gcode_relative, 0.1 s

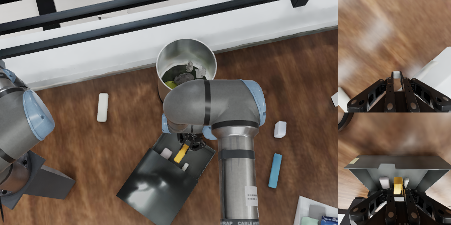R 390 -109 70, -60 5 -80, -9 -100 0, 26. L 240 561 76, 0 0 -100, 4 100 0, 21. Camera 121 -185 1597, 24 13 -96, 49 -87 0

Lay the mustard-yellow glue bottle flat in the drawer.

T1 G91 G1 X-0.3 Y0.1 Z-4.7 A0.0 B0.0 C0.0 S0.4
T2 G91 G1 X0.0 Y0.0 Z0.0 A0.0 B0.0 C0.0 S0.0
